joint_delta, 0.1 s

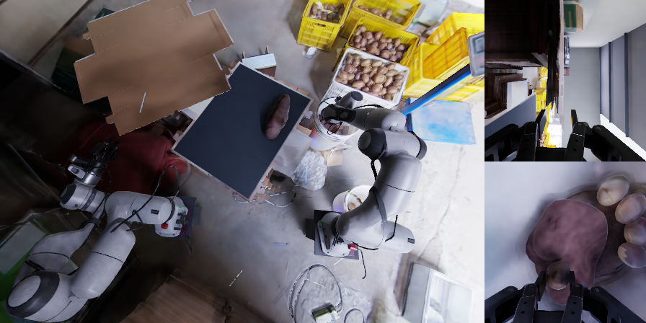R joints -8 60 7 -87 1 152 33, 702 -463 254, 9 11 -99, -63 -77 -14, 37. L joints -5 -62 97 -158 -35 131 40, 299 724 623, 94 -35 3, -3 0 100, 40. Camera 24 10 1466, 26 6 -96, 10 -99 -4

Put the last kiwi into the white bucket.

R503514498512499501502501 L500500500500500500500499
